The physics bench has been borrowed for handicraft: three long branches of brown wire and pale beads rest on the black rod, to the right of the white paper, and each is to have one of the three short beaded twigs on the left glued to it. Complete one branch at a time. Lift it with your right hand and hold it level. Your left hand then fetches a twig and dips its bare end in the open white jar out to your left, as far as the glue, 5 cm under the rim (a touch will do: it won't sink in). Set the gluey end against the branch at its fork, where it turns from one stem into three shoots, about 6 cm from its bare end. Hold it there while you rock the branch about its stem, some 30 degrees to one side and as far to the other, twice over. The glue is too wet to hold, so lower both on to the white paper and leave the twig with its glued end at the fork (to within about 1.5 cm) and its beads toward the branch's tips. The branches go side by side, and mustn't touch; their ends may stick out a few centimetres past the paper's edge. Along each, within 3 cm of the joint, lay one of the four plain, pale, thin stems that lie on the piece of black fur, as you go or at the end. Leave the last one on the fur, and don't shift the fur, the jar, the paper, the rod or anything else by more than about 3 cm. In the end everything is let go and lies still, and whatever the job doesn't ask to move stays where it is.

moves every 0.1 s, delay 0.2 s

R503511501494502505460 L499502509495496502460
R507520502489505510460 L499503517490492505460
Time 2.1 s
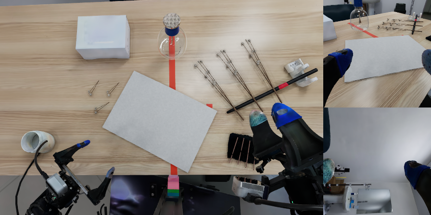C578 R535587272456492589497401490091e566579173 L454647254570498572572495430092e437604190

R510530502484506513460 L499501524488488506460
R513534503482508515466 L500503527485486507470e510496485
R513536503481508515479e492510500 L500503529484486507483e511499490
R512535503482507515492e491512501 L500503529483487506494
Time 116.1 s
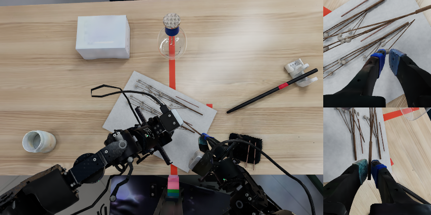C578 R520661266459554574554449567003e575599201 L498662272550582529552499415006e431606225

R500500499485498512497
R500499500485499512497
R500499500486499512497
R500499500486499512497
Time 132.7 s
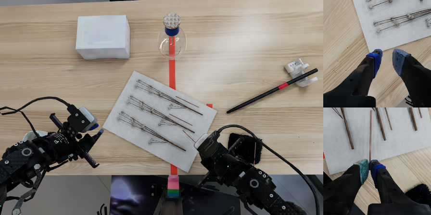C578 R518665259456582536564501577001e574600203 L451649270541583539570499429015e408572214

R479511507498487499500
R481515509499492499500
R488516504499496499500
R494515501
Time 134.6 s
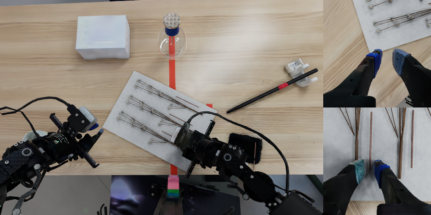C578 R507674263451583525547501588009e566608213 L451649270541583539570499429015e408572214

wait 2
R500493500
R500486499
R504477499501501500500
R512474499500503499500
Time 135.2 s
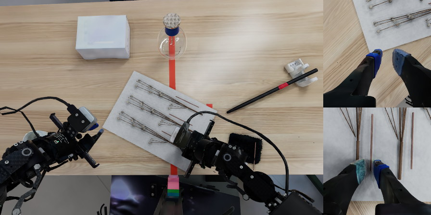C578 R506673263450583525546501589009e566608213 L451649270541583539570499429015e408572214

R518462499500506500500
R522451500501508501500
R534457500502511500500
R543466499502514500500
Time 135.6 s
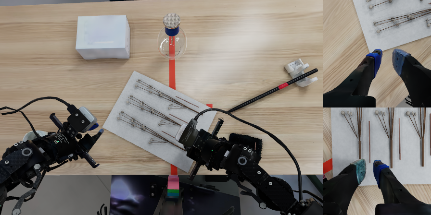C578 R512657263451583528553502584009e574601209 L451649270541583539570499429015e408572214

R548483497501514499500
R545494498501513500500
R540500497499511499500e510475486
R536502498499510498500e506480488
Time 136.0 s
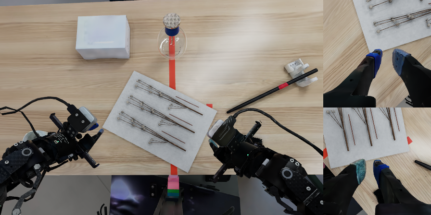C578 R529648263457581540569502572009e583589203 L451649270541583539570499429015e408572214

R526501498500507500500
R521502498500505499500
R512502498499503499500
R505501498
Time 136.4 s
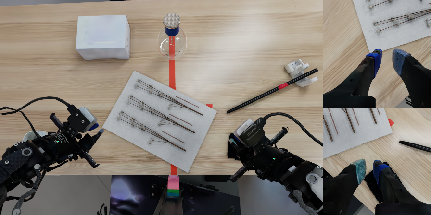C578 R540648264462581544577502564009e586582200 L451649270541583539570499429015e408572214

R502500499
R502500499
hold
R501501498
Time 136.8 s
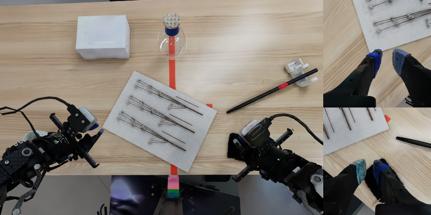C578 R541649263462581544578502563009e586581199 L451649270541583539570499429015e408572214

hold
hold
hold
hold
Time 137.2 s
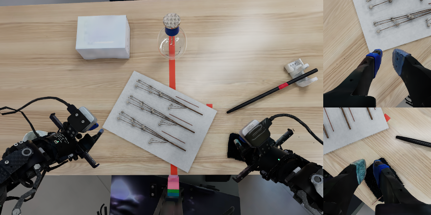C578 R542649263463582544578502563009e586581199 L451649270541583539570499429015e408572214

hold
hold
hold
hold
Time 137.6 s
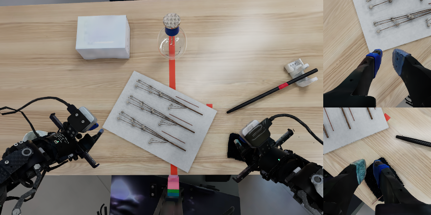C578 R542649263463582544578502563009e587581199 L451649270541583539570499429015e408572214

hold
hold
hold
hold
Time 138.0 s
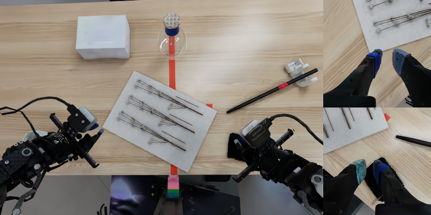C578 R542649263463582544578502563009e587581199 L451649270541583539570499429015e408572214

hold
hold
hold
hold
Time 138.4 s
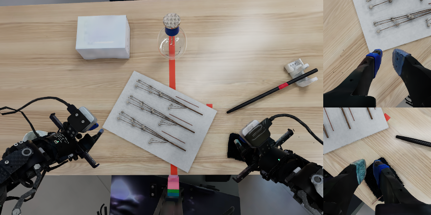C578 R542649263463582544578502563009e587581199 L451649270541583539570499429015e408572214

done
